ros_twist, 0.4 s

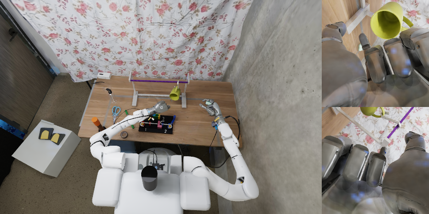R 488 -317 348, 42 86 -28, -82 49 30, 43, tips -65 -135 238, -61 -188 238, -29 -143 139, -8 -144 135, 11 -149 126. L 556 -51 153, 69 -14 -71, 41 -74 53, 27, tips -64 148 220, -63 185 221, -33 154 124, -12 156 120, 8 162 113. Camera -193 -43 1420, 51 2 -86, 5 -100 0

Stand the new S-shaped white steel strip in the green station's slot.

right_twist: {linear: {x: 0.000, y: 0.000, z: 0.000}, angular: {x: 0.00, y: 0.00, z: 0.00}}
right_gripper: {position: 0.045}
right_thumb: {thumb_x: 0.000, thumb_y: 0.000, thumb_z: 0.000}
right_index: {index_x: 0.000, index_y: 0.000, index_z: 0.000}
right_middle: {middle_x: 0.000, middle_y: 0.000, middle_z: 0.000}
right_ring: {ring_x: 0.000, ring_y: 0.000, ring_z: 0.000}
right_little: {little_x: 0.000, little_y: 0.000, little_z: 0.000}
left_twist: {linear: {x: -0.092, y: 0.011, z: -0.041}, angular: {x: -0.32, y: 0.49, z: 0.43}}
left_gripper: {position: 0.025}
left_thumb: {thumb_x: 0.000, thumb_y: 0.000, thumb_z: 0.000}
left_index: {index_x: 0.000, index_y: 0.000, index_z: 0.000}
left_middle: {middle_x: 0.000, middle_y: 0.000, middle_z: 0.000}
left_ring: {ring_x: 0.000, ring_y: 0.000, ring_z: 0.000}
left_little: {little_x: 0.000, little_y: 0.000, little_z: 0.000}
